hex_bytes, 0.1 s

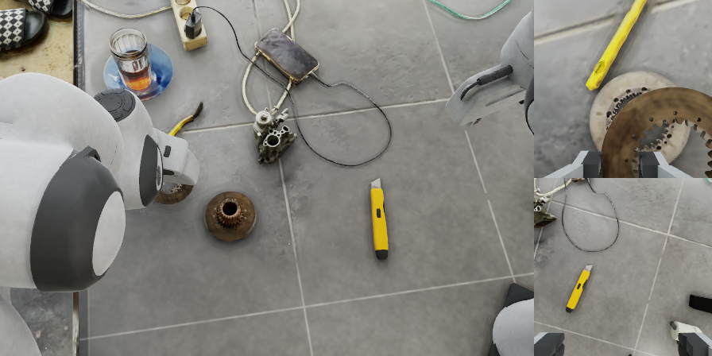R 345 670 394, 0 100 0, 91 0 41, 78. L -227 947 394, 0 100 0, 99 0 -15, 24. Camera 994, 0 92 38, 100 0 0

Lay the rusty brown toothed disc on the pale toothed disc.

80080080080080080000081E7EA841800800800FFF
